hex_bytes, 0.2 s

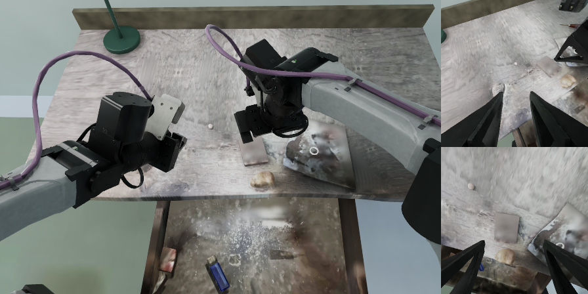R 73 584 381, -11 97 22, 96 5 28, 88. L -124 531 335, 34 69 64, 88 1 -48, 41. Camera 672, -4 86 50, 100 5 0

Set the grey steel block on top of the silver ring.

7D473D8837CC7F78650007497E487D7F87FB80989E
